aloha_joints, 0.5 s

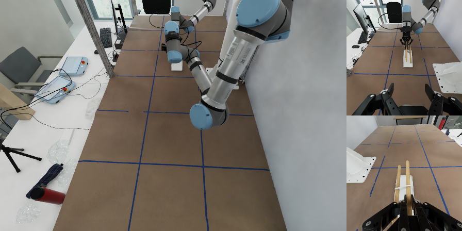R joints 43 -79 98 -33 132 -8, 414 -239 136, -2 57 -82, 100 -2 -3, 16. L joints -48 -117 -117 -114 -135 9, 413 119 338, -1 -57 -82, -100 1 0, 87. Camera 361 1117 1010, 4 -57 -82, -100 -4 -2
[-0.830, -2.050, -2.041, -1.988, -2.355, 0.162, 1.00, 0.756, -1.387, 1.715, -0.575, 2.309, -0.141, 0.18]

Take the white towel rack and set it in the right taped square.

[-0.830, -2.050, -2.041, -1.989, -2.355, 0.162, 1.00, 0.751, -1.383, 1.702, -0.564, 2.304, -0.140, 0.00]
